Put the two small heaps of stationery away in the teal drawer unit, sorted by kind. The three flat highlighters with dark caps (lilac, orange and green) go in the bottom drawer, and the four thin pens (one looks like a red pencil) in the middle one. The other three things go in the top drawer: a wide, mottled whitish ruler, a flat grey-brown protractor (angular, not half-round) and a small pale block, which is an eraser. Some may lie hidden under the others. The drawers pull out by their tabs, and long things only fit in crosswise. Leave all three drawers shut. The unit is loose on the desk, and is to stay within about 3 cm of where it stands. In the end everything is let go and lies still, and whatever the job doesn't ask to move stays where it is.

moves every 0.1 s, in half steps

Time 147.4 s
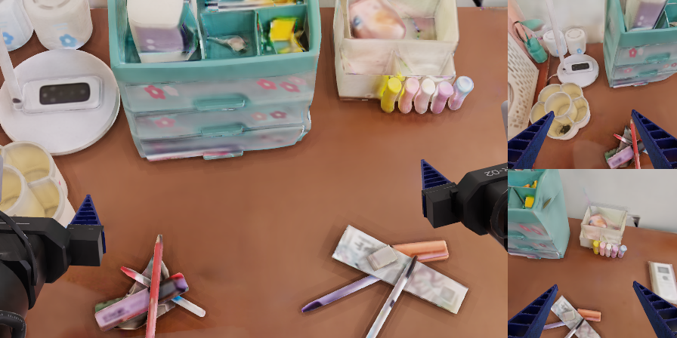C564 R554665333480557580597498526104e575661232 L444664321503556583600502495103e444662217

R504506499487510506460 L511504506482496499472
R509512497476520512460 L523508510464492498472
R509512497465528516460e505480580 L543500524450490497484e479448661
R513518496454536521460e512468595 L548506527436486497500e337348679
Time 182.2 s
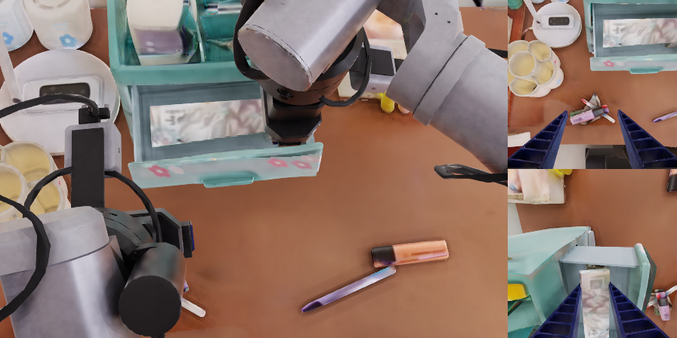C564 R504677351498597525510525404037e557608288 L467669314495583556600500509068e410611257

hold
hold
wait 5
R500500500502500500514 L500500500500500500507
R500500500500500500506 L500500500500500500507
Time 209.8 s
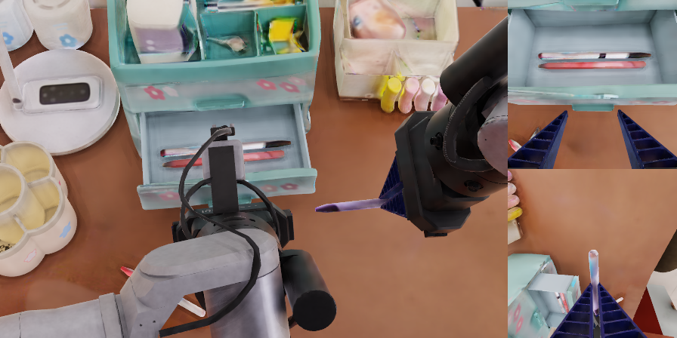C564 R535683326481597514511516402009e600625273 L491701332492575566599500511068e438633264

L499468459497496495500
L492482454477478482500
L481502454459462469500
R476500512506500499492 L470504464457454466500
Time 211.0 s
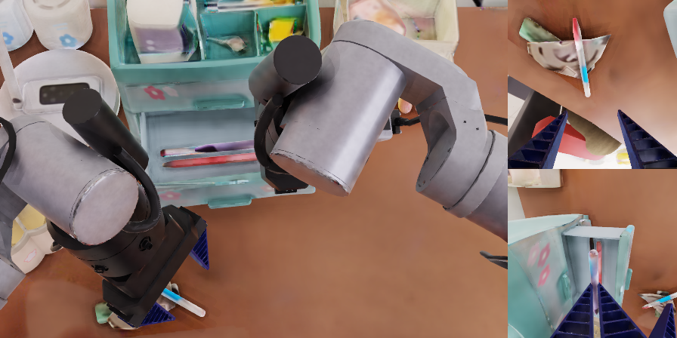C564 R498683345487591540510541410008e569625283 L479702306526596496553489584068e425635256

R467558539e442516492 L485504491487486492500
R495564532 L495500495494494497500
R498552522 L496502499
R500532514
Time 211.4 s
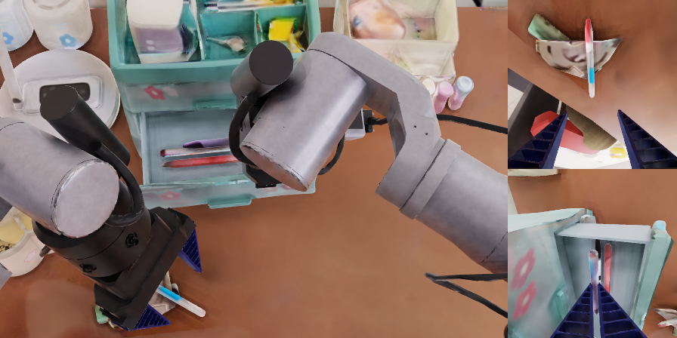C564 R496694352487591540509541409009e560627282 L478702305529596493549491587068e424635255

R501522506
R498510502
R498504500
hold
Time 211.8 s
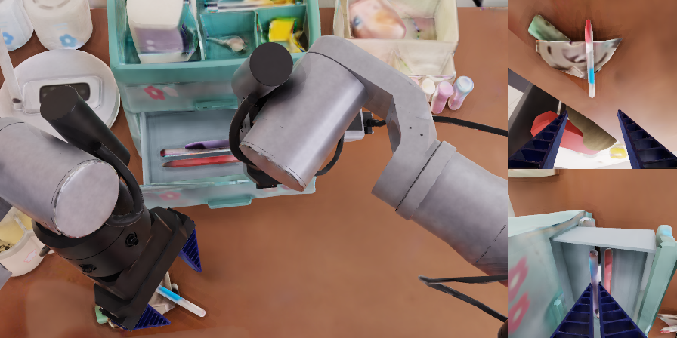C564 R496695352488591540509541409009e559627281 L478702305529596493549491587068e424635255

hold
hold
hold
hold
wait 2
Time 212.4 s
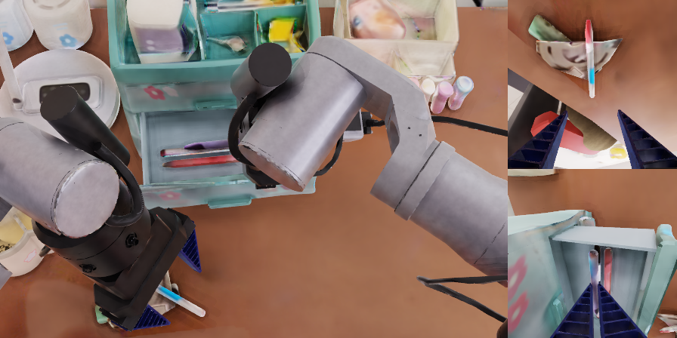C564 R496696352488591540510541409009e559627281 L478703305528596493549492587068e424635255

R500500500502500500514 L500500500500500500460
R500500500502500500508 L500500500500500500460
R500502498500500500505 L500500500500500500472
L500500500500500500492
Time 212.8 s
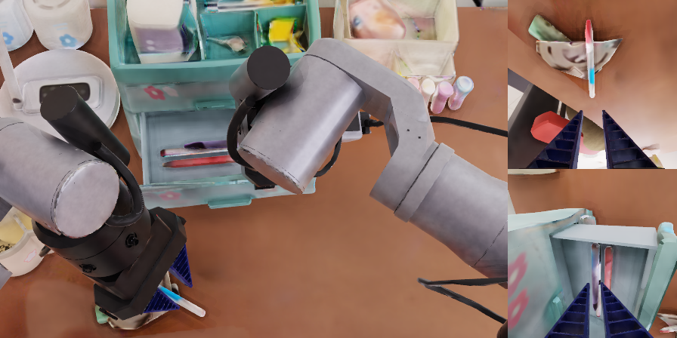C564 R495695352487590541510542410017e559627281 L478703305528596493549492587027e425635255

hold
hold
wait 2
R502472486 L500528502497500516500
R502444474 L499556504497498532500
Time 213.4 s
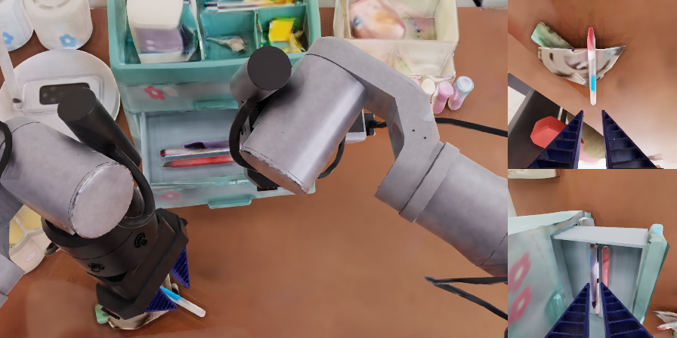C564 R497692350488591541510542410017e562627281 L477707305520598493549496587026e427635257

R524434457495498503500 L506554501497500520500
R548438445489496504500 L502546500
R580470445485498504500 L498532500
R593496443483498505500 L503520496
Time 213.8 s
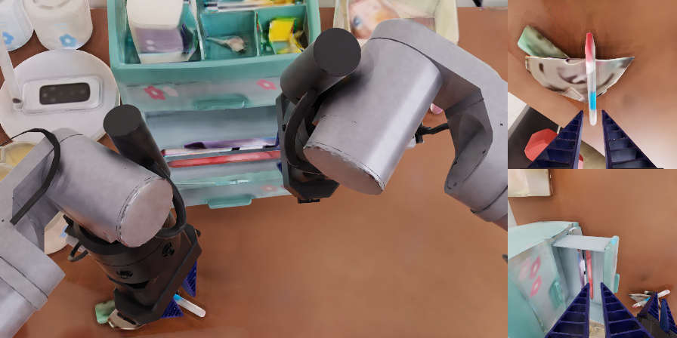C564 R509683339485594532510533406017e577627280 L477715306515599492549500587026e432636258

R607510443479498505500 L500510500
R605506445479498505500 L500504498
R589504456483500503500e567512465
R571504465487500502500e550510468
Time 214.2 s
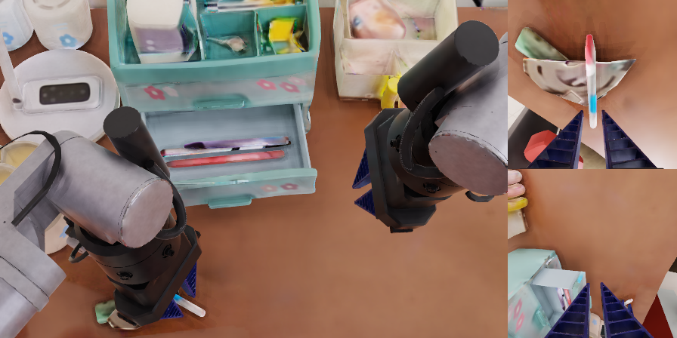C564 R529685328483597518510520403017e593629274 L477716306515599491549500587026e432637258

R543502475491498503500
R529502487496500501500
R509500493
R504498499
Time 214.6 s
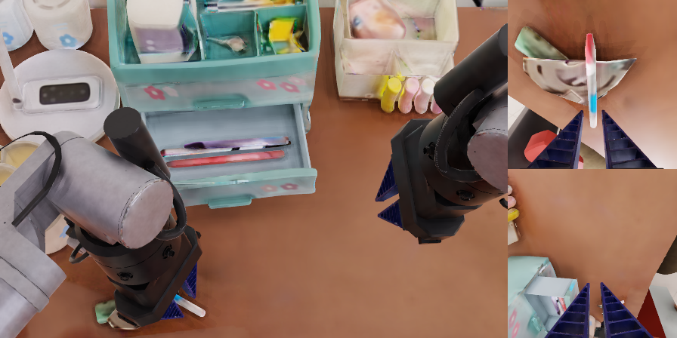C564 R534686326482597515510517402017e598629271 L477716305515599491549500587026e432637258

hold
hold
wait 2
L500500500500500500474
L500500500500500500474
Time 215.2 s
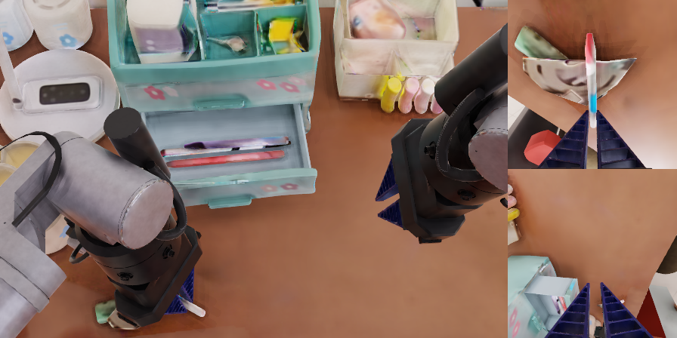C564 R534685326482597515510517402017e598629271 L477716305515599491549500587010e432637258

L500500500500500500488
L500500500500500500494
L500500500500500500494
L500500500500500500494
L502472502
L502442502
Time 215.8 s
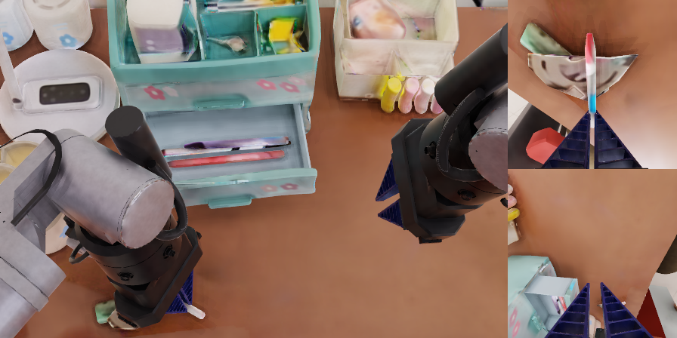C564 R534685326482597515510517402017e598629271 L477712305515598491549501587007e432636258

L525418531511486494494
L546412552522472490494
L556412562526470488494
L560414565526468490494
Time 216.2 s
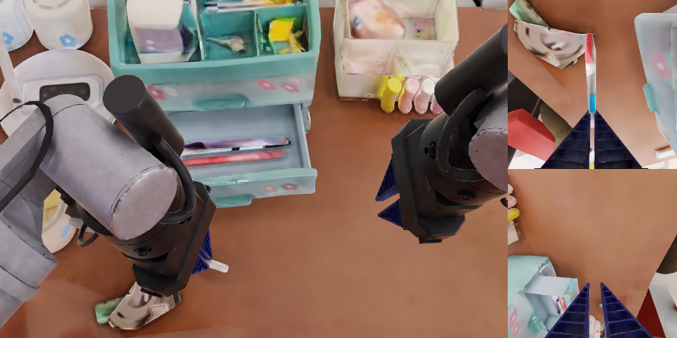C564 R534685326482597515510517402017e598629271 L486696315520598508530486594007e430634260

L556422577528466489494
L550430586531464487494
L531454601528464489494
L522470611526466488494
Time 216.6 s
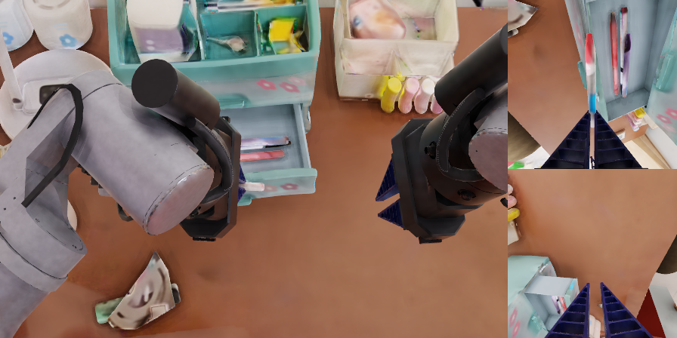C564 R534685326482597515510517402017e598629271 L495684335523591535502464593007e435633262

L502512596517472493494
L499542577511482496494
L494554548502492498494
L493550527
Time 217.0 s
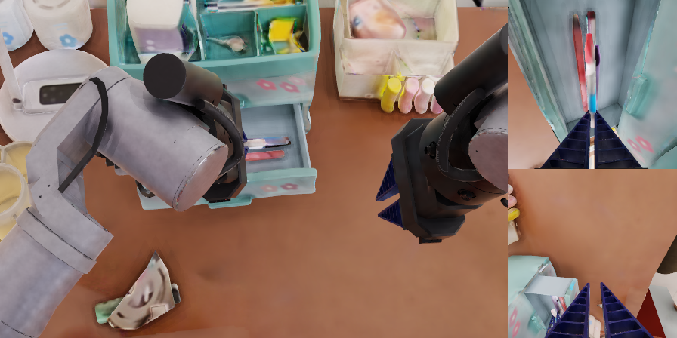C564 R534685326482597515510517402017e598629271 L495691349521587544491457590007e441634264

L493534515
L499522508
L501508506
hold
